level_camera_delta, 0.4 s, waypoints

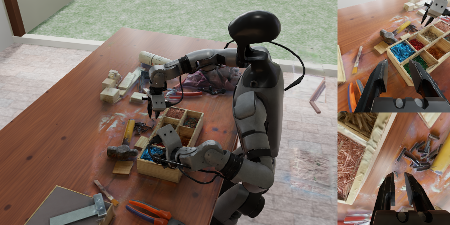R -61 808 1070, -11 98 -13, -97 -14 -19, 19. L -28 711 753, -51 53 68, 80 -1 60, 40. Camera 837, 0 59 80, 100 0 0

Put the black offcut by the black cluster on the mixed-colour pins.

R500501507503497499501 L500500500500500500501
